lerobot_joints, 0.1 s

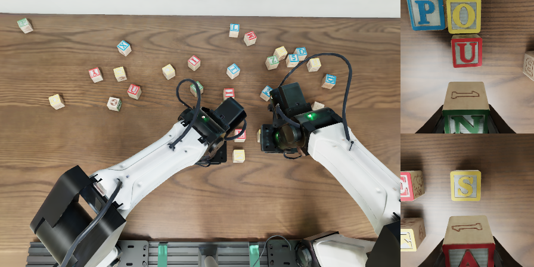R joints 16 87 55 -47 0 17, 280 -171 80, 17 4 -98, -1 -100 -4, 30. L joints -45 102 72 -54 0 -44, 245 6 81, 8 -7 -99, -2 -100 7, 29. Camera 62 34 787, 32 -2 -95, 0 -100 2
{"right_j1.pos": 16.1, "right_j2.pos": 86.9, "right_j3.pos": 54.6, "right_j4.pos": -47.1, "right_j5.pos": 0.0, "right_j6.pos": 16.8, "right_grip.pos": 29, "left_j1.pos": -44.9, "left_j2.pos": 101.9, "left_j3.pos": 72.4, "left_j4.pos": -54.3, "left_j5.pos": 0.2, "left_j6.pos": -44.1, "left_grip.pos": 28}

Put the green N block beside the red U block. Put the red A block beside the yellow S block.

{"right_j1.pos": 16.8, "right_j2.pos": 87.9, "right_j3.pos": 53.7, "right_j4.pos": -46.1, "right_j5.pos": 0.3, "right_j6.pos": 17.3, "right_grip.pos": 14, "left_j1.pos": -44.3, "left_j2.pos": 103.1, "left_j3.pos": 71.4, "left_j4.pos": -53.2, "left_j5.pos": 1.1, "left_j6.pos": -44.1, "left_grip.pos": 13}
